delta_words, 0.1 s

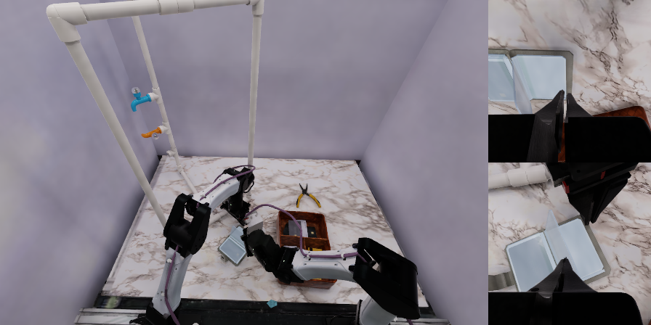R 12 758 353, -45 44 78, 88 4 48, 0. L -2 781 429, -2 100 -2, 62 3 79, 0. Camera 834, 1 71 71, 100 -1 0

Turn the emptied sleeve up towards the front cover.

R right 7 down 6 near 20 tipnear 1 ccw 5 tipright 4 L left 31 up 35 near 12 cw 1
